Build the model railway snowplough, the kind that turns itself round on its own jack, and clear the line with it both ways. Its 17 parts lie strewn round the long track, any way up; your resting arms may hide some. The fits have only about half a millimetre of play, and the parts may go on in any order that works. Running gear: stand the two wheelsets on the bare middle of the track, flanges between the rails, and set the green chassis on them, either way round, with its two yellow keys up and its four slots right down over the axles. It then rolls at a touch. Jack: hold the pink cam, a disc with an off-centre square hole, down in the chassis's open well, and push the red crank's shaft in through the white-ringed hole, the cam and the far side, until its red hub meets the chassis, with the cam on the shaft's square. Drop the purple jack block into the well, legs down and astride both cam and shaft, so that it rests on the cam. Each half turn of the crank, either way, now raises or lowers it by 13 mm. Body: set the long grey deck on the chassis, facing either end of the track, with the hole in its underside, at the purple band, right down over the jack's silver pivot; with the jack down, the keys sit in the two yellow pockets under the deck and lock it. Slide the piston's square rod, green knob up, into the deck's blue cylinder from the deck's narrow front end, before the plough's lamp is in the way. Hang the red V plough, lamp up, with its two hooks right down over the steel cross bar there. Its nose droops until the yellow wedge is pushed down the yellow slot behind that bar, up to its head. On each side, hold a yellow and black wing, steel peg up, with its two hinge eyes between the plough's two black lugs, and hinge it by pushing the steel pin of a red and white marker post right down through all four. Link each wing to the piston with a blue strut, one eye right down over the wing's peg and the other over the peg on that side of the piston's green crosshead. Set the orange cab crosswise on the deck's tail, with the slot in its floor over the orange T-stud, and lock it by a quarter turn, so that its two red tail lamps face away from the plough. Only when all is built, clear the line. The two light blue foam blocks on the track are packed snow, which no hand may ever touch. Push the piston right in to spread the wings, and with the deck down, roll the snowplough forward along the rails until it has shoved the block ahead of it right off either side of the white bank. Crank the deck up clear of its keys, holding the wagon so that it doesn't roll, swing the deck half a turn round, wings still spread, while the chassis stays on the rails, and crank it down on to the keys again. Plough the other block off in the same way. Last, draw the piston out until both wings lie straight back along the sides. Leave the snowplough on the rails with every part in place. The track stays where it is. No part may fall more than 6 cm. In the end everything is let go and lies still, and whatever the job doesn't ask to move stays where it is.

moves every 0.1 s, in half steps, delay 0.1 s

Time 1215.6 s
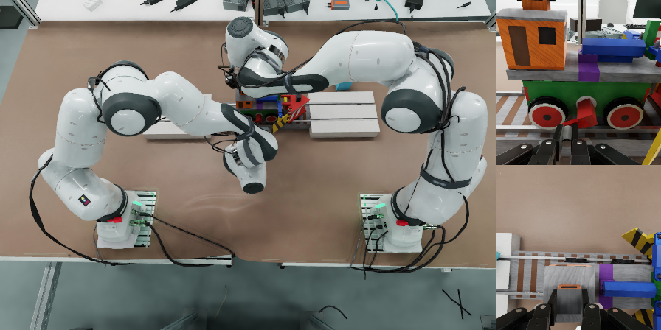C569 R492736416500599514600500504029e592639347 L501769398500543590600499500013e425648349

R500492498 L514454504
R500492498 L514456504
R500492496 L514456504
R500492496 L514458504
R502494496 L514460502
